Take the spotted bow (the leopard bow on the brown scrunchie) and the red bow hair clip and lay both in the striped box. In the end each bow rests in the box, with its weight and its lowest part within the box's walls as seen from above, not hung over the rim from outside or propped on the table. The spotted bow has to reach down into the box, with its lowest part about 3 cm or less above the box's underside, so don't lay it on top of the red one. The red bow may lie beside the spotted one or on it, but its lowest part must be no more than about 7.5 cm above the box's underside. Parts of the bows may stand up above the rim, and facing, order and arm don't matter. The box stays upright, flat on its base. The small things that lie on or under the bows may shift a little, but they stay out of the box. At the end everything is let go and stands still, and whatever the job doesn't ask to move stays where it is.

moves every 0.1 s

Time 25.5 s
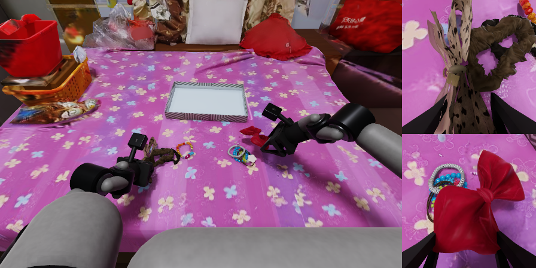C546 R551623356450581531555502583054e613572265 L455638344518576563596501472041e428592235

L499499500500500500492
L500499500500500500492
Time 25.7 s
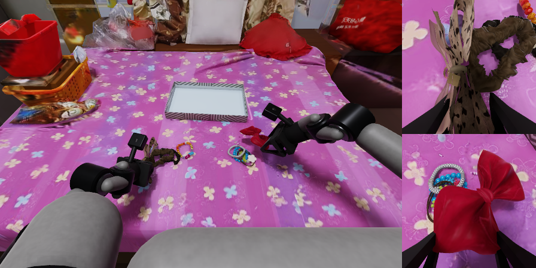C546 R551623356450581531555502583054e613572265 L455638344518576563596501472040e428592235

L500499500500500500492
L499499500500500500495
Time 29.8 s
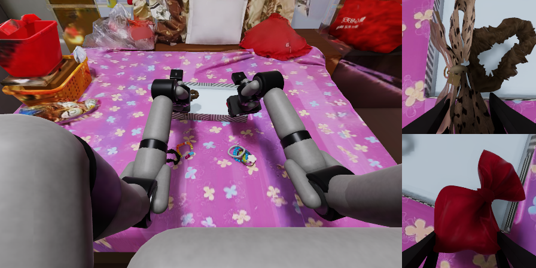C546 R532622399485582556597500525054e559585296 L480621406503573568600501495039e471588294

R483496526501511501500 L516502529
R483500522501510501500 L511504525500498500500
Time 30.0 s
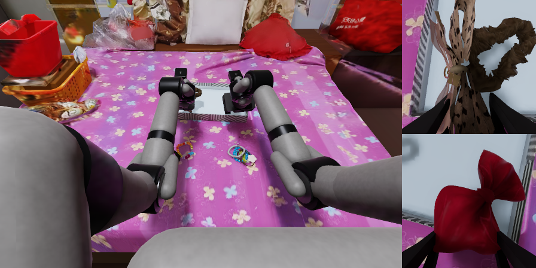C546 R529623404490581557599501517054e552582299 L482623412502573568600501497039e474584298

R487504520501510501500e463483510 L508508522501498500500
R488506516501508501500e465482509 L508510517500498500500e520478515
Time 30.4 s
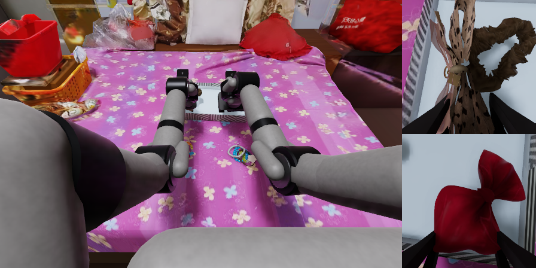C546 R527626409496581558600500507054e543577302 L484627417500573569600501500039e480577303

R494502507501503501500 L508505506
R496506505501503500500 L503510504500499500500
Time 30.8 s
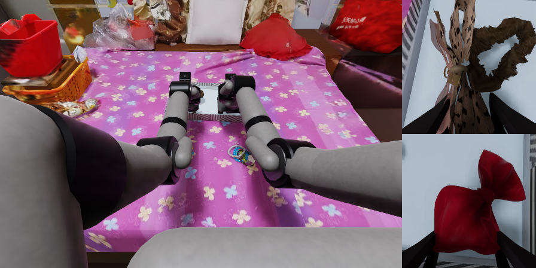C546 R528630410500581558600499502054e540574304 L485631418500573569600500500039e481573305

R492500504501502502500 L502503504
R490500504 L502504503e507488505
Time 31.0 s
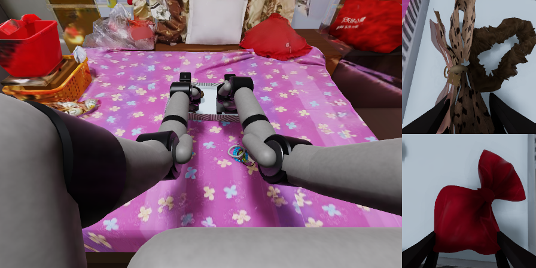C546 R526631411498581559600501502054e538572304 L484632419499573569600501501039e482571306

R495502504500502501500 L502504503e507486506
R499500503 L506502502
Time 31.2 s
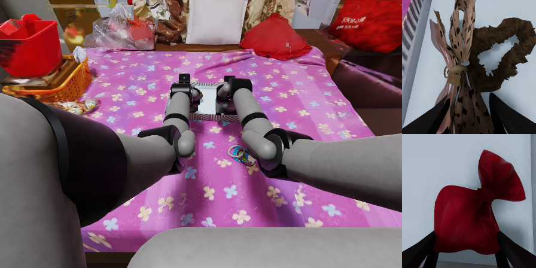C546 R526633411499581558600501500054e538570305 L484633419499573569600501501039e483569307

R497494503 L507498501
R497494502 L503496502
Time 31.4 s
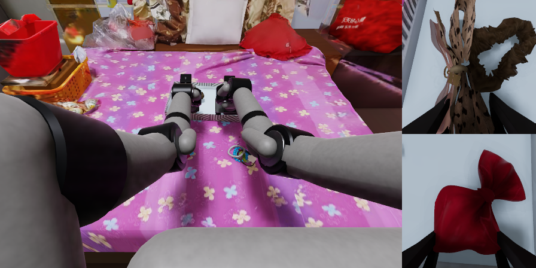C546 R526632411499581558600501500054e538569306 L485633419499573569600501501039e483569307

R498494502 L501498501
R498497501
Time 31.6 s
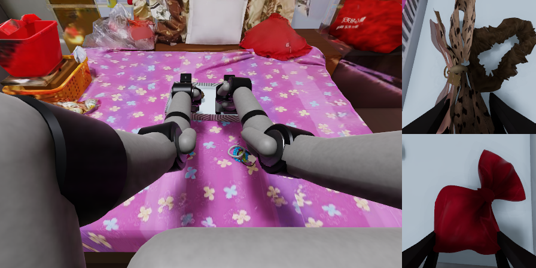C546 R526632412499581559600501500054e538568306 L485633420499572569600501500039e483568308

R498497500
R498497500
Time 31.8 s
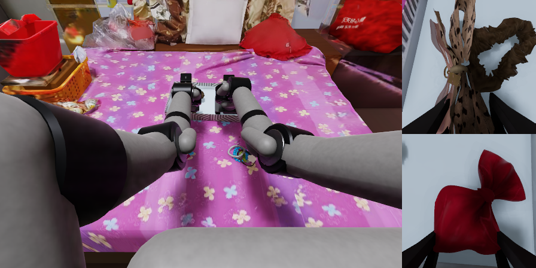C546 R525632412499581559600501500054e538568306 L485633420499573569600501500039e483568308

hold
hold
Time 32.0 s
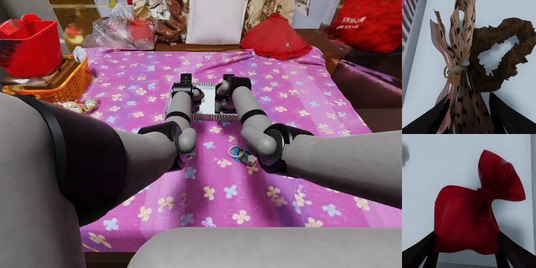C546 R525632412499581559600501500054e538568306 L485633420499573569600501500039e483568308

hold
R500499500500500500523 L500499500501499500539
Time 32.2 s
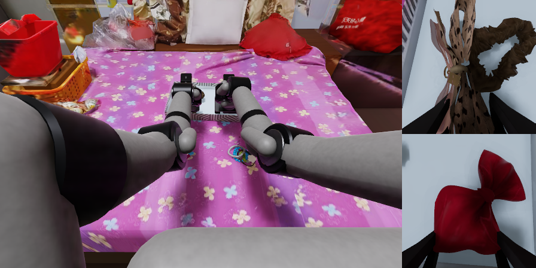C546 R525632412499581559600501500057e537568306 L486633420499572569600501500044e483568308

R500498500500500500523 L500499500501499500539
R500499500500500500515 L500498500500500500528
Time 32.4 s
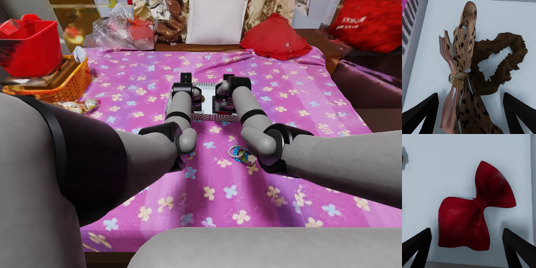C546 R525631412499581559600501500075e537568306 L486632420500572570600500500073e483568307

L500500499500500500509
hold
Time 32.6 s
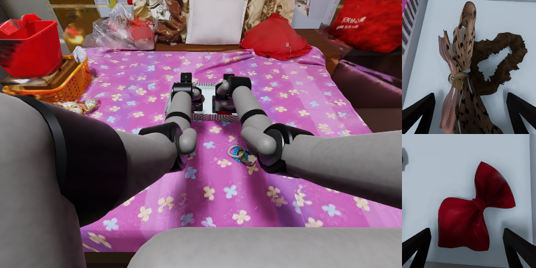C546 R525631412499581559600501500075e537568306 L486632420500572570600500500077e483569307

hold
hold
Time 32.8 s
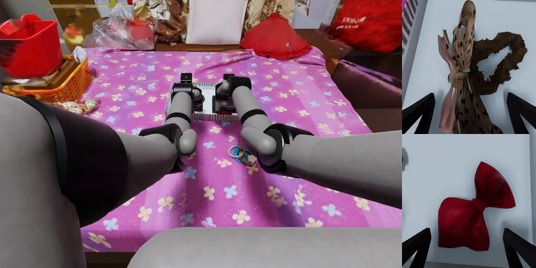C546 R525631412499581559600501500075e537569306 L486632420500572570600500500077e483570307

R500479494503500500500 L499478494503500500500
R500459487507500500500 L499458487506500500500
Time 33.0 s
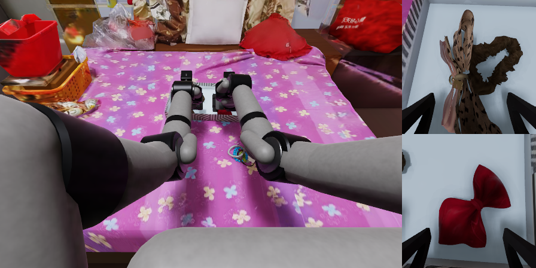C546 R525625411500579562600500501075e537574303 L486626420500570572600501500077e484575304

R499450478510500501500e491550463 L499450477510499499500e501555461
R502461469509501501500 L498457468510499499500
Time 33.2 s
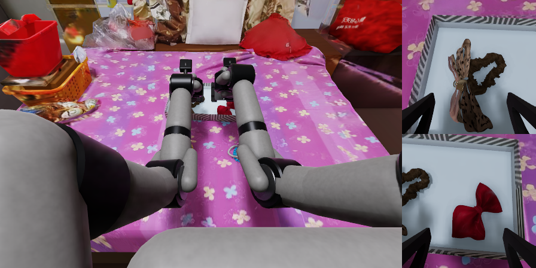C546 R524611408500572569600500500075e535582296 L487614416500563578600500500077e484585297

R504488478504501501500 L496483477505499500500
R501505490 L495501491
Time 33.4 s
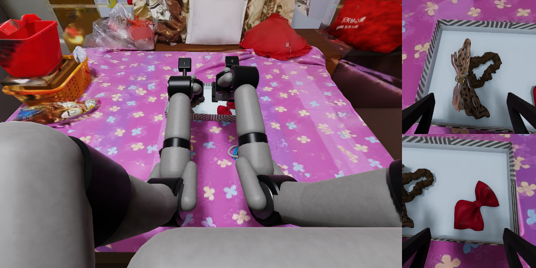C546 R524609404499570571600501500075e534587292 L486612412500561579600500500077e484590293

R503509497 L498505498
R502503499
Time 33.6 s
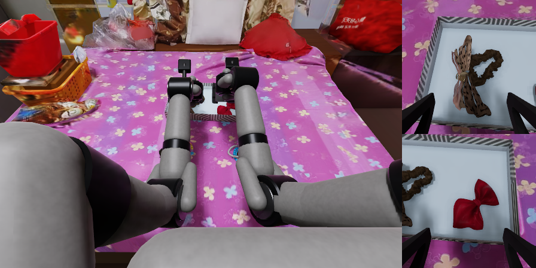C546 R524610404499571571600501500075e534587292 L486612411500561579600501500077e483590292

R502503499
R502503499
R502502499
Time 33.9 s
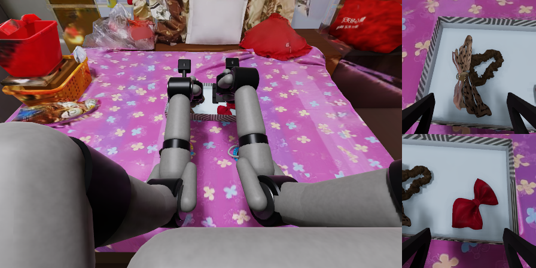C546 R525610404499571571600501500075e534587292 L486612411499561579600501500077e483590292

hold
hold
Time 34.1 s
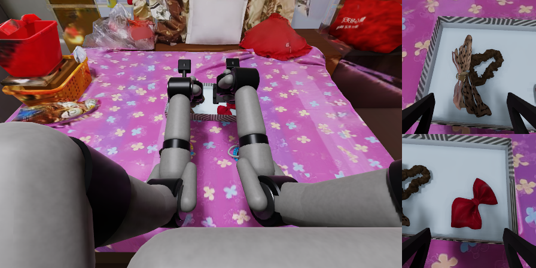C546 R525610404500571570600501500075e534587292 L486612411499561579600501500077e483590292

hold
hold
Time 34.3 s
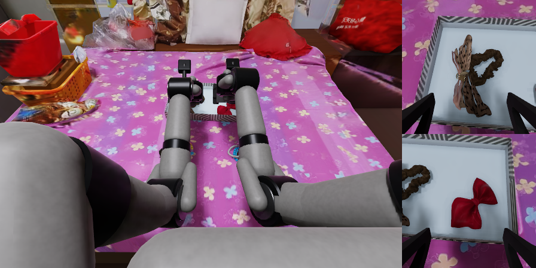C546 R525610404500571570600501500075e534587292 L486613411499561579600501500077e483590292

hold
hold
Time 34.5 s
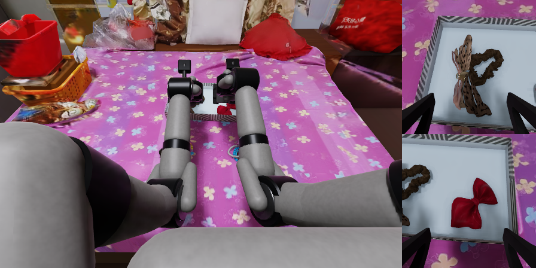C546 R525610404500571570600501500075e534587292 L486613411499562579600501500077e483590292

hold
hold
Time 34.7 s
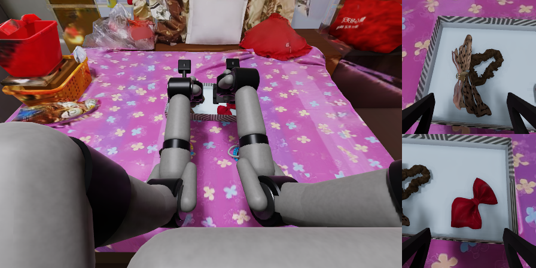C546 R525610404500571570600501500075e534587292 L486613411499562579600501500077e483590292

hold
hold
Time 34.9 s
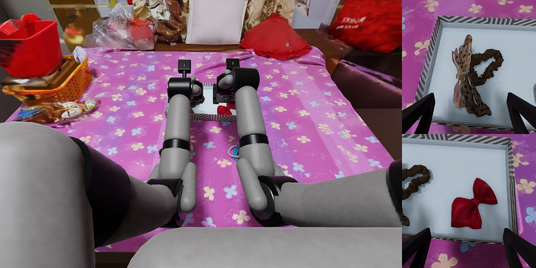C546 R525610404500571570600501500075e534587292 L486613411499562579600501500077e483590292

hold
hold
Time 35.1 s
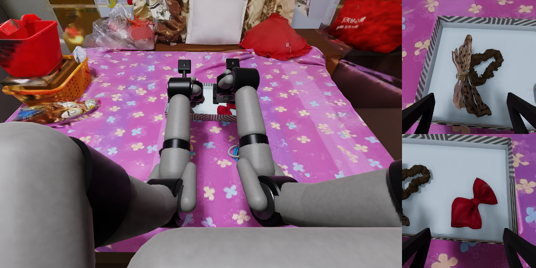C546 R525610404500571570600501500075e534587292 L486613411499562579600501500077e483590292

done
